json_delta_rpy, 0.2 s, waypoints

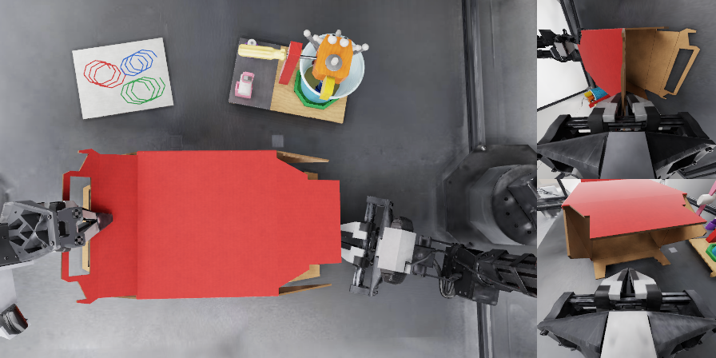R -42 -149 33, 19 89 -41, 98 -21 0, 0. L -12 165 162, 10 -72 -69, -1 69 -72, 2. Camera 1 -9 867, 6 -7 -100, -2 -100 7

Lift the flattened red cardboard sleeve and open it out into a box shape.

{"right": {"position": {"x": 7.2, "y": 3.9, "z": -4.3}, "rotation": {"roll": 0.0, "pitch": -0.5, "yaw": 1.5}}, "left": {"position": {"x": -4.9, "y": 0.1, "z": -1.4}, "rotation": {"roll": 0.6, "pitch": 0.1, "yaw": -1.0}, "grip": 0.00}}
